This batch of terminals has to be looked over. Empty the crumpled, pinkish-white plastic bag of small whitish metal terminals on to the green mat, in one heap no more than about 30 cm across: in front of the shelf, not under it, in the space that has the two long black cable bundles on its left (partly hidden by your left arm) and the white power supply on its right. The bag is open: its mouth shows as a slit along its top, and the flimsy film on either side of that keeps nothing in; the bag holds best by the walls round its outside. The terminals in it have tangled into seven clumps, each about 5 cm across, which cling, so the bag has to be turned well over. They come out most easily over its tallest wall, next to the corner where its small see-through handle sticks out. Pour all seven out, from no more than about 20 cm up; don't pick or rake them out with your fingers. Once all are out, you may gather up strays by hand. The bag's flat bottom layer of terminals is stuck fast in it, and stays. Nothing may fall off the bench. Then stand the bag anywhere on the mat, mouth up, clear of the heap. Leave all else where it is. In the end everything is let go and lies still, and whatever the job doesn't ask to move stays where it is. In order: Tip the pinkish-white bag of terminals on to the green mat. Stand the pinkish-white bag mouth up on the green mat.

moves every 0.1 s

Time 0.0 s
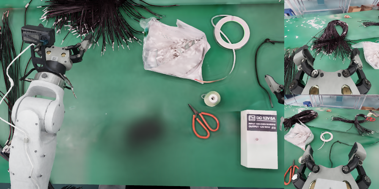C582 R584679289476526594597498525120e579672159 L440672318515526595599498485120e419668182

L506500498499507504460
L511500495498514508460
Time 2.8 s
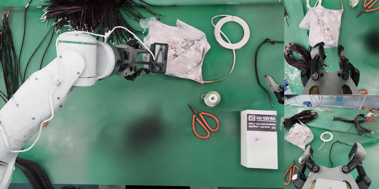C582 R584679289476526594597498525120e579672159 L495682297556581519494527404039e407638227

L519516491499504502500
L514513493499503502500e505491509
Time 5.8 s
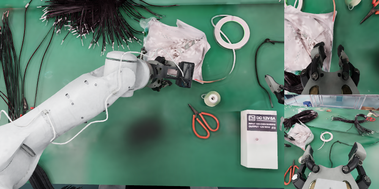C582 R584679289476526594597498525120e579672159 L512710293554583516488526404039e421638234

L503509499
L502507499
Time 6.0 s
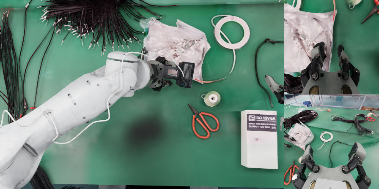C582 R584679289476526594597498525120e579672159 L512711294554583516488526404039e421638234

L501504498
L501502499
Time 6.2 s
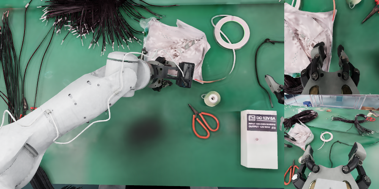C582 R584679289476526594597498525120e579672159 L512712294554583516488526404039e422638234

L501501499
L501501499
L501501498
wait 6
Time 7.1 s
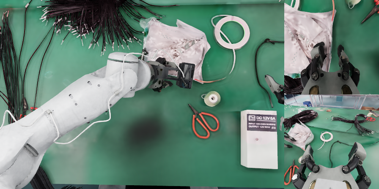C582 R584679289476526594597498525120e579672159 L513712293554583516488526404039e422638234

hold
hold
L500500501500500500462
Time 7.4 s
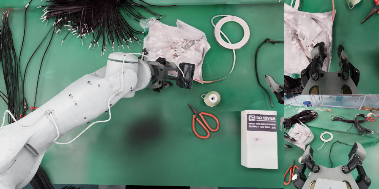C582 R584679289476526594597498525120e579672159 L513712293554583516488526404032e422638234

L500500501500500500462
L500500500500500500475
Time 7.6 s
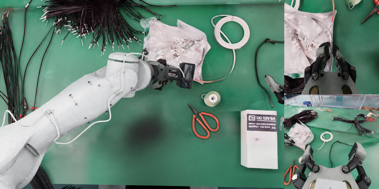C582 R584679289476526594597498525120e579672159 L513712293554583516488526404008e422638234

L499500501500500501493
L500500500500500501494
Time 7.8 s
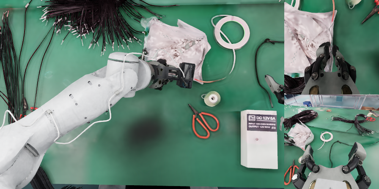C582 R584679289476526594597498525120e579672159 L513712293554583516488526404007e422638234

L500500500500500500494
L488500499
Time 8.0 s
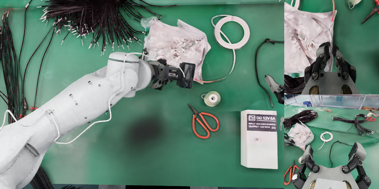C582 R584679289476526594597498525120e579672159 L513712293554583516488526404007e422638234

L476499498
L469499494
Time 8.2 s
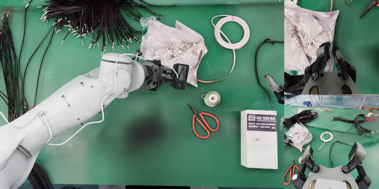C582 R584679289476526594597498525120e579672159 L507712292554583515488526404006e417638233

L468498492
L471496484499499501495
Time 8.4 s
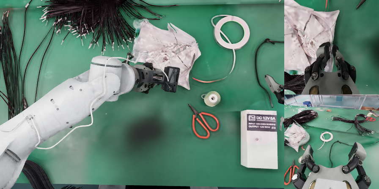C582 R584679289476526594597498525120e579672159 L501712290554583515488525404006e411637230

L473494478
L479492472499500500495
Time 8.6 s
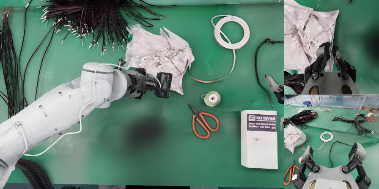C582 R584679289476526594597498525120e579672159 L496711285553584515488524404006e405636227

L482491469498499499495
L490493479
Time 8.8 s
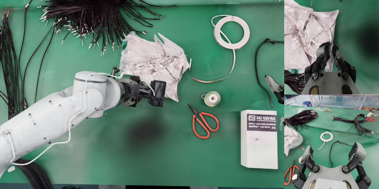C582 R584679289476526594597498525120e579672159 L493710279553584514489523403006e400635224

L492493478
L491491472499500500495
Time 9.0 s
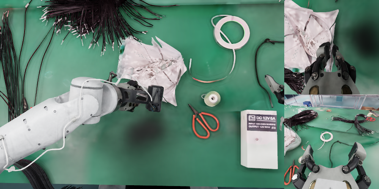C582 R584679289476526594597498525120e579672159 L491709276553584514489523403006e398635222

L493493474
L494490475
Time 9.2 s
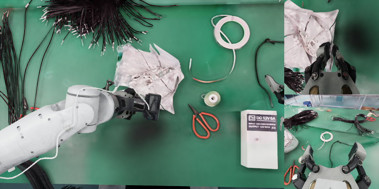C582 R584679289476526594597498525120e579672159 L489707269553584513489522403006e393634219

L493486472498499500495
L494488476
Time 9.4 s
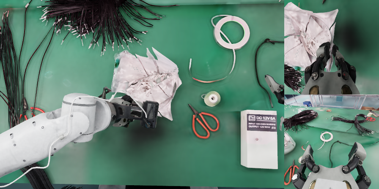C582 R584679289476526594597498525120e579672159 L488705263552585511489520403006e390632217

L495479480498500499495
L492470479498499499495
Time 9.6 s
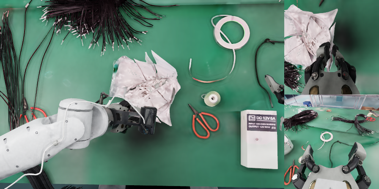C582 R584679289476526594597498525120e579672159 L487703260552585510489518402006e388631215

L494462482498499500495
L498458489497499500495
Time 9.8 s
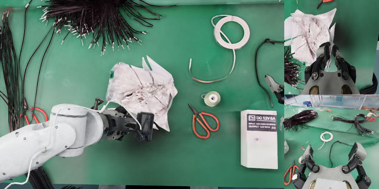C582 R584679289476526594597498525120e579672159 L485694255552585507490514401006e385627213

L501457495497499500495
L500458499496499500495
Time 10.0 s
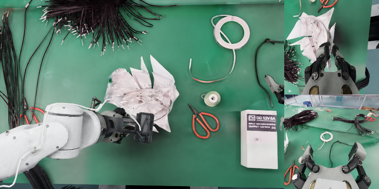C582 R584679289476526594597498525120e579672159 L485687253551586504491510401006e384624214

L501460501497500500495
L501462503498500500495
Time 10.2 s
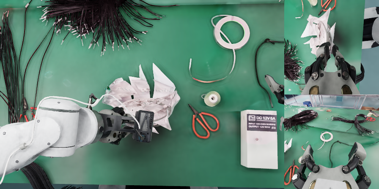C582 R584679289476526594597498525120e579672159 L485681253551586502491507401006e383622215

L501465503499499500495e500492504
L501466504499499500495e501493504
